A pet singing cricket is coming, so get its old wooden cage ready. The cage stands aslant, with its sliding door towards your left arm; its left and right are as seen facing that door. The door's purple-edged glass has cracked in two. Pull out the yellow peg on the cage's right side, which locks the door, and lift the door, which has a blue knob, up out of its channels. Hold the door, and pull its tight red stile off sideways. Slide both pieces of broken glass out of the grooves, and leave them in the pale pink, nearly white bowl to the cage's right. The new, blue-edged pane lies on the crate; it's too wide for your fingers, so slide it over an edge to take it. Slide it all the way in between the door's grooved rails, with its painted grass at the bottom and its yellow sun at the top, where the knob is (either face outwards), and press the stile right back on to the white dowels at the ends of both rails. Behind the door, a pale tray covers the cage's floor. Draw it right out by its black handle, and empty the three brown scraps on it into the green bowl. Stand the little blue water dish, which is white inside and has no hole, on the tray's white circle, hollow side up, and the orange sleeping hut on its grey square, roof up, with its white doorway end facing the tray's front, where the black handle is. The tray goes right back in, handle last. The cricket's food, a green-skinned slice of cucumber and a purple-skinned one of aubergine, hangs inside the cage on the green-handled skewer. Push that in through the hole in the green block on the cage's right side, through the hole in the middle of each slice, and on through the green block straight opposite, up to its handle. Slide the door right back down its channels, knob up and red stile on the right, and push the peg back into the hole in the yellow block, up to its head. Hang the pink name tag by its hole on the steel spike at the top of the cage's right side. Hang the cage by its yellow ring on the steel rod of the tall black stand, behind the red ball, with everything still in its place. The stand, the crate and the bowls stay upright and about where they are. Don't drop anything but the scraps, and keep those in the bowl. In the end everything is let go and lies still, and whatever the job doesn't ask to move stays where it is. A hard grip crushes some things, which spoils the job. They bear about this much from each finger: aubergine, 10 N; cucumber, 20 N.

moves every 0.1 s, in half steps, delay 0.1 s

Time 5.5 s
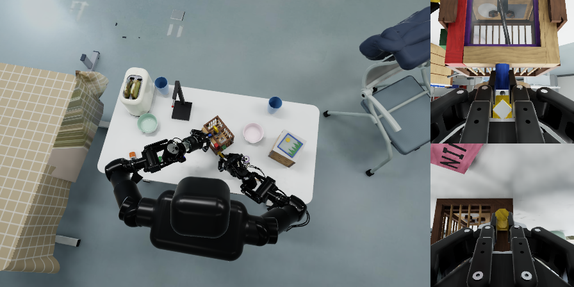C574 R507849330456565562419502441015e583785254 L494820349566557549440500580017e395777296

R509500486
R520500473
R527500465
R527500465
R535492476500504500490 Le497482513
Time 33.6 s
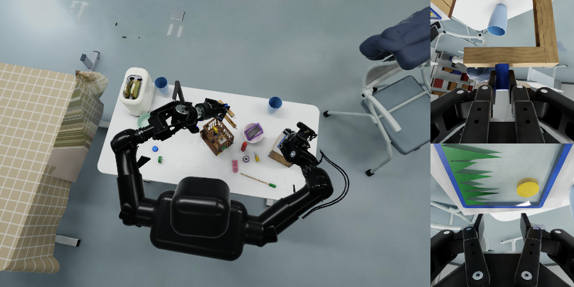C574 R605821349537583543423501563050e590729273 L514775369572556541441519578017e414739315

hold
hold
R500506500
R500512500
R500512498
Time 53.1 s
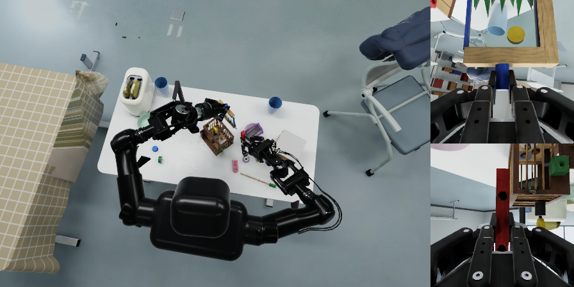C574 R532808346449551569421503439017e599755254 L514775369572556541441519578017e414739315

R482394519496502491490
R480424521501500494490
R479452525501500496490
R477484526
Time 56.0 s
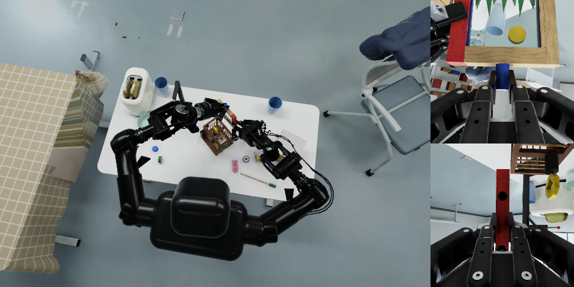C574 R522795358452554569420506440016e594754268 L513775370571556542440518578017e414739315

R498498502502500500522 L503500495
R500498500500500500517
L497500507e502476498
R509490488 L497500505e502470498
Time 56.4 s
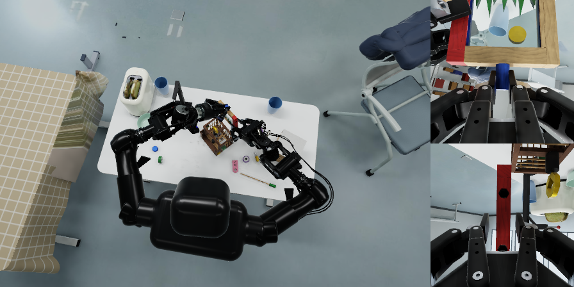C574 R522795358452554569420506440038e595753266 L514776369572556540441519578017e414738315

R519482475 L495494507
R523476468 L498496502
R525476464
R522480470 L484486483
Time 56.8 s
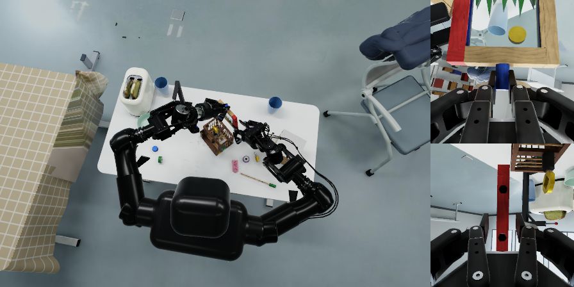C574 R526790353452553569420506440038e597750262 L514775369572556541441518578017e412734314

R517486478 L472466465e463454484
R509494486 L452448450502496502490e444442472
R503498493 L437438440505494505490
L425442439505494505490
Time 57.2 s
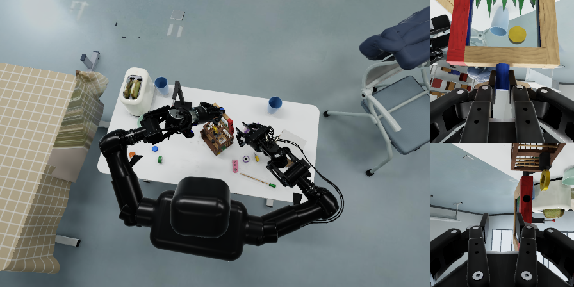C574 R528788350452553570420506440038e599748259 L503765358570557543438517577017e401727308

L415450443505494505490
L399474463503492505490
L391490480503490505490
L393520506503488505490
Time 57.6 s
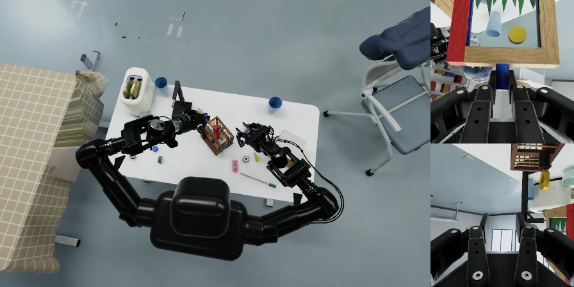C574 R528788350452553569420506440038e599748258 L486760351565558548434512574017e388723299

L399540523503488505490
L416564538499490504490e466508467
L438570545498492502490e484508485
L447558530498492502490
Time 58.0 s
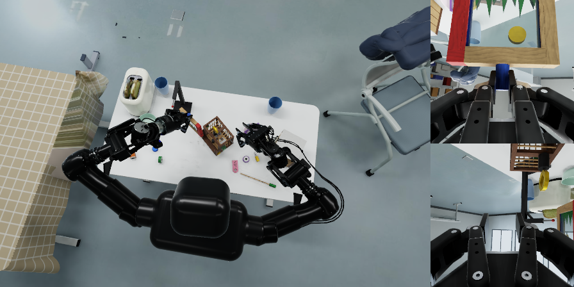C574 R528788350452554569420506440038e599748258 L469771359560559554429507571017e379725290

L447546512498492502490
L447526485500494502490
L449512464500494502490
L445510447
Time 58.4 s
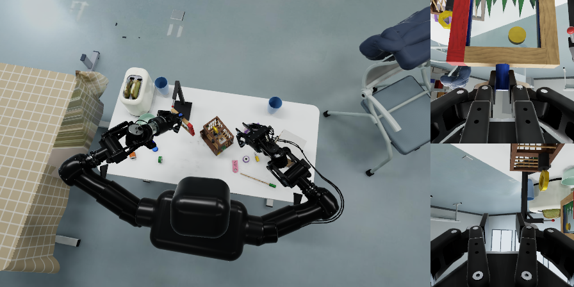C574 R528788350452554569420506440038e599748258 L460775356557559557427505568017e374726284

L437516440500494502490
L440554469498492502490
L445588500498494502490
L458610522496494501490
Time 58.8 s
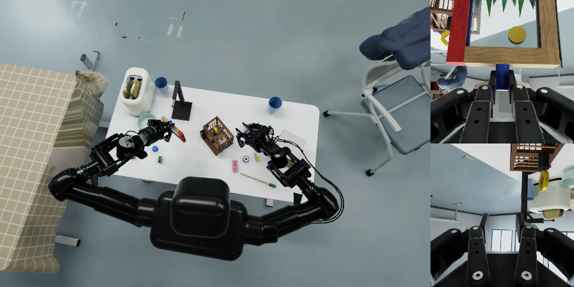C574 R528788350452554569420506440038e599748258 L447786352553559561425501566017e370728278

L468610538496494501490
L484608547
L487608552496496501490
L491598543
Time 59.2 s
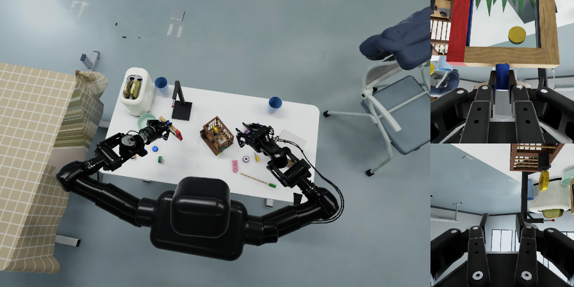C574 R528788350452554569420506440038e599748258 L444804362551559562423500564017e373733285

L495588530
L497570513
L498558500
L501534496
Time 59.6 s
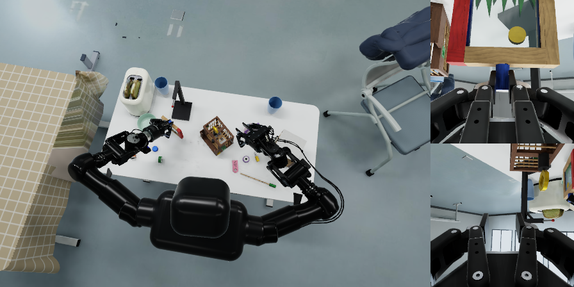C574 R528788350452554569420506440038e599748258 L443817366551560562423500564017e377739292

L499514496
L500504498
hold
hold
hold
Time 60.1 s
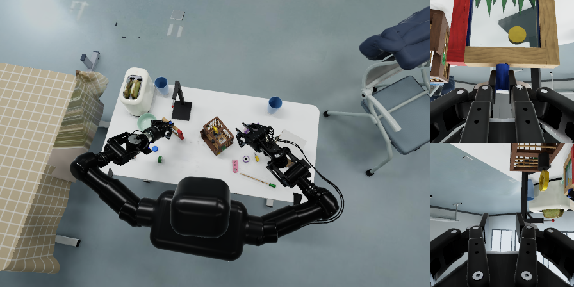C574 R528788350452554569420506440038e599748258 L443819366551560561423501564017e378740293

hold
hold
hold
hold
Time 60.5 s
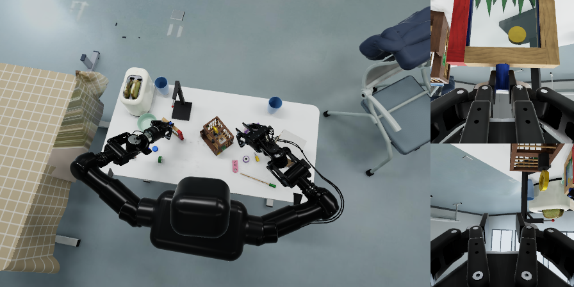C574 R528788350452554569420506440038e599748258 L443819366551560561423501563017e378741293

L500506500
L500516500500500498490
L500518498
L497516497500498498490
L500508498500498498526
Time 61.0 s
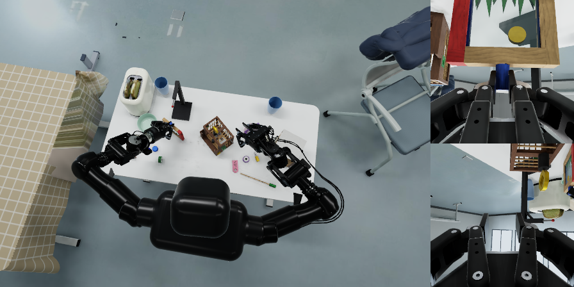C574 R528788350452554569420506440038e599748258 L443821366552559562422502563019e378742294

L498506498500500500526
L498504498500500500519
L497506497
L499506496
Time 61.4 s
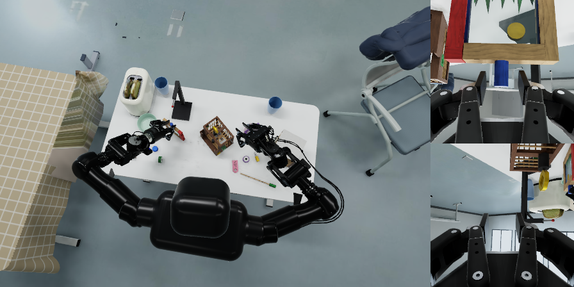C574 R528788350452554569420506440038e599748258 L443822366552558562422502563041e378742294

L499504496
L499504496
hold
hold
hold
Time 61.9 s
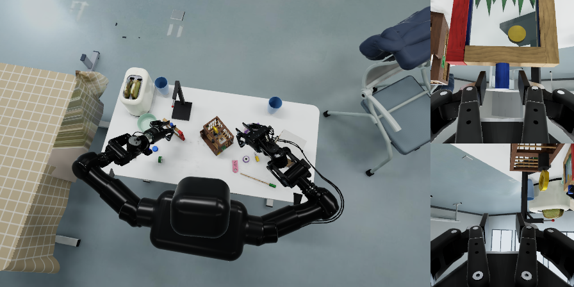C574 R528788350452554569420506440038e599748258 L443822366552559562422502563041e377741292

hold
L486486485
L472470469
L477464460
L490466457500502500500
L535484447500508500500
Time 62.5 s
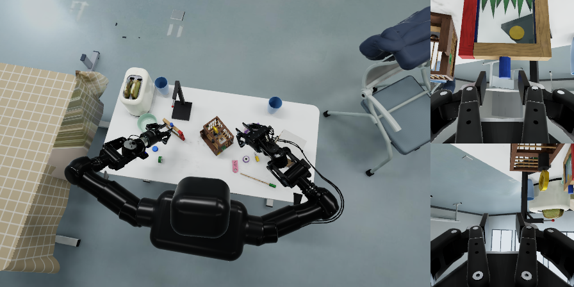C574 R528788350452554569420506440038e599748258 L441816356552559561423502564041e374739289

L571498441502510500500
L600518442502514498500
L606536451500514498500
L608548461500514498500
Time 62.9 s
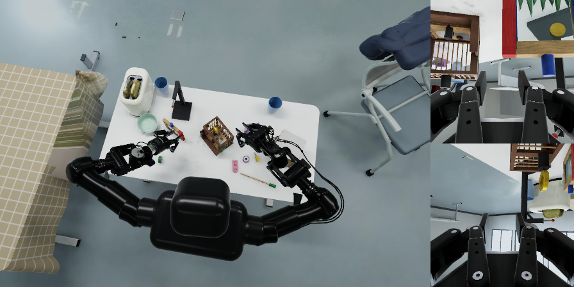C574 R528788350452554569420506440038e599748258 L456819348556558559428501569041e377742292

L607552465500516498500
L601562477500514500500e560578546
L600566488500512500500e566582538
L592570498500510498500
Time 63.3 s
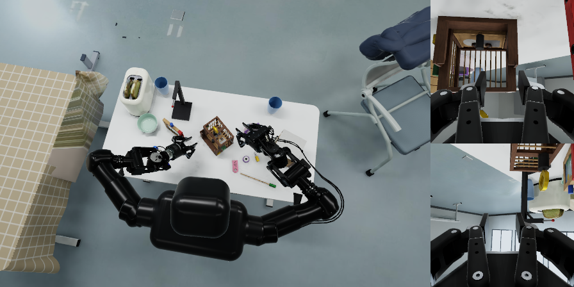C574 R528788350452554569420506440038e599748258 L476831344562558553435500576041e389755302

L585570505500510498500
L563556508500508500500
L545540508
L520520506
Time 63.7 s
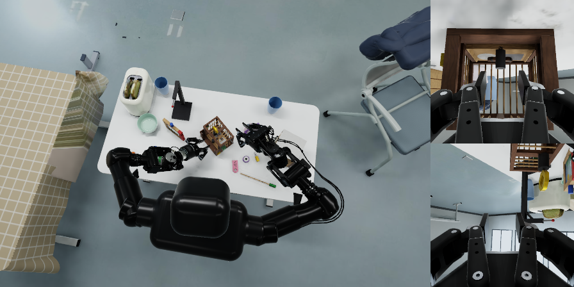C574 R528788350452554569420506440038e599748258 L489842345564558550439500579041e400765306

L508506500
hold
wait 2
L517512512
L532526523
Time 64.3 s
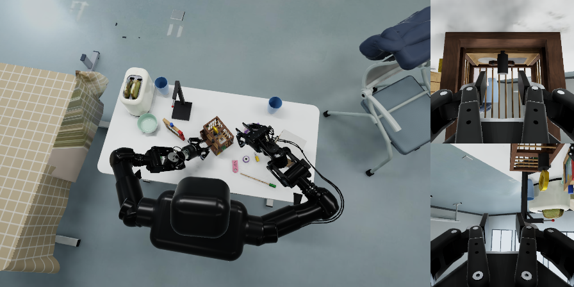C574 R528788350452554569420506440038e599748258 L491844346565558550439500579041e404768306

L534528525
L532526522
L520516514
L512510508
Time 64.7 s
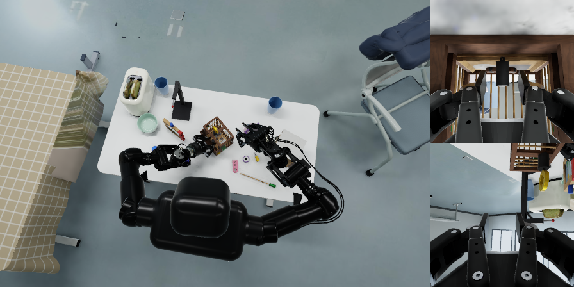C574 R528788350452554569420506440038e599748258 L497849351565557550439500579041e410771307

L505506503500500498478
L502502500500500498479
L500500500500500500474
L500500500500500500485
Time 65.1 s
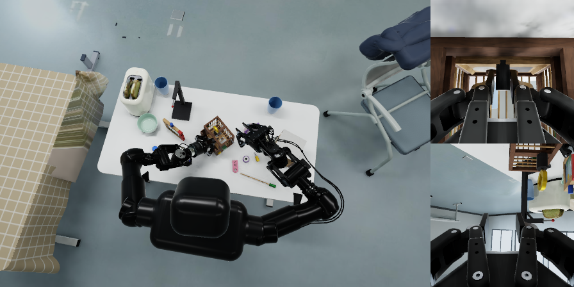C574 R528788350452554569420506440038e599748258 L498849351565557550439500579017e411772307

L500500500500500500491
L500500500500500500491
L500500500500500500491
hold
L483498488
L466498475
L449502464
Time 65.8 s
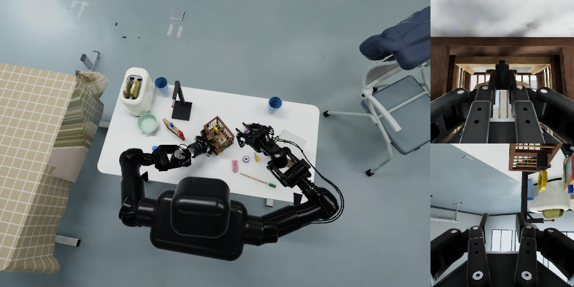C574 R528788350452554569420506440038e599748258 L495849349565557550439500579016e408771306

L444502460
L441504456
L441504456
L439502457
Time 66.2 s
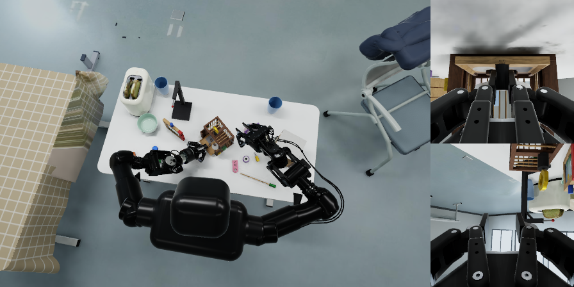C574 R528788350452554569420506440038e599748258 L483849339566556550439500579016e397769303

L439502458
L440490460
L440476462500496500490
L435454466500490500490e435466459
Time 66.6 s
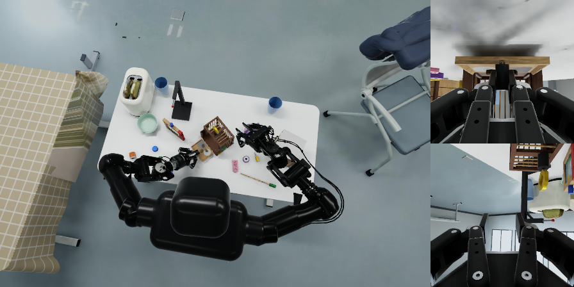C574 R528788350452554569420506440038e599748258 L473846332565556551438500579016e388764298

L428442465500488500490e429456450
L422440471502486498490
L417442476502486498490
L411450486500486500490
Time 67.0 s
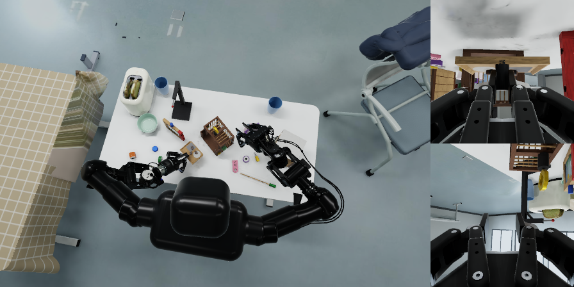C574 R528788350452554569420506440038e599748258 L456833326561555557431500573016e375753287

L406454495500484500490
L401462508502484500490
L401468514502484500490
L395476524502482502490
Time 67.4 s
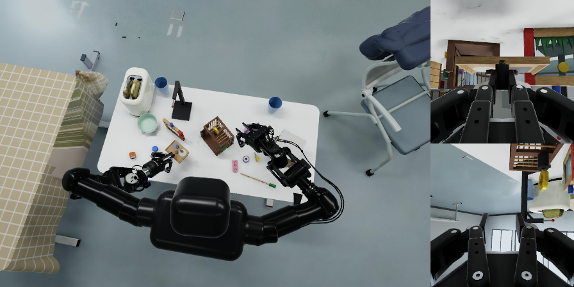C574 R528788350452554569420506440038e599748258 L440826327556553563425501566016e369742279

L396482530504480501490
L398490538504480501490
L403498541502482500490
L407506550502484500490
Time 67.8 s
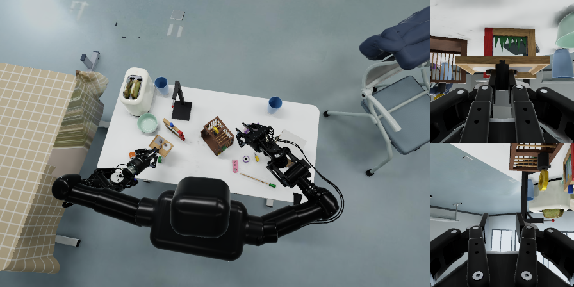C574 R528788350452554569420506440038e599748258 L420823334548552571417501555016e367736273

L411512557502486502490
L422522565504486501490
L434530570504488499490
L444538570502490500490
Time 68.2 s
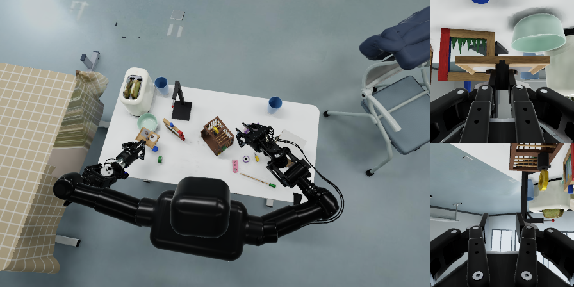C574 R528788350452554569420506440038e599748258 L404827347540550576411501546016e368739275

L448540569502490500490e510554524
L463534554502492500490e508548517
L471530535500494500490
L488518517
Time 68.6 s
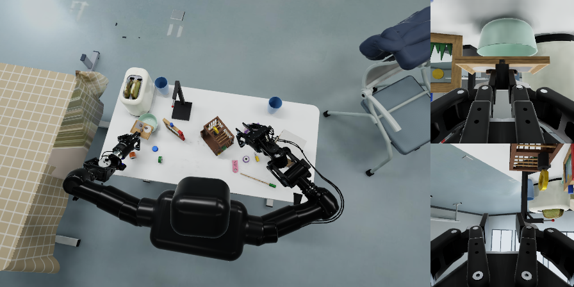C574 R528788350452554569420506440038e599748258 L395834358536549579409501541016e369747279

L497504507
hold
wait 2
L501496504485500507490
L502494508471500515490
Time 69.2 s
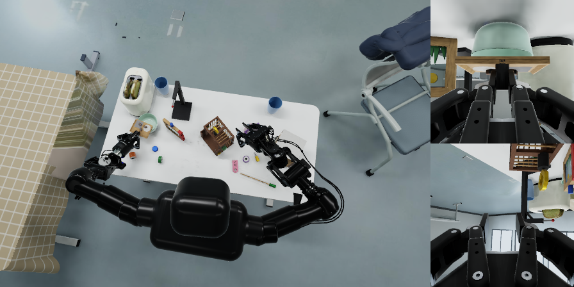C574 R528788350452554569420506440038e599748258 L395836358535555576409501541016e370747280

L504476519468500520490
L507474523466500520490
L510470524471502517490
L508470525476502514490
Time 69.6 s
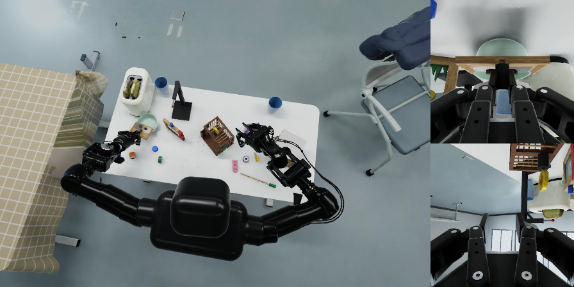C574 R528788350452554569420506440038e599748258 L396833361524579556409499541016e371740283

L507478521478502511490
L509480521480502511490
L508480519482500510490
L508480519482500510490
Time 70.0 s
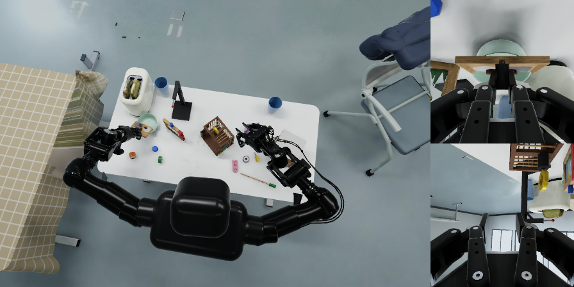C574 R528788350452554569420506440038e599748258 L396831363517589542409498541016e374738288

L510482518481502508490
L508482519483502508490
L503490512493500506490
L502494508
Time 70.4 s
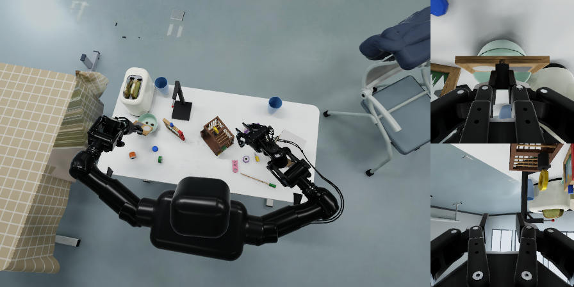C574 R528788350452554569420506440038e599748258 L398828365513593533409498542016e378737293

Le508488506
Le508488506
L501496504
L505498503
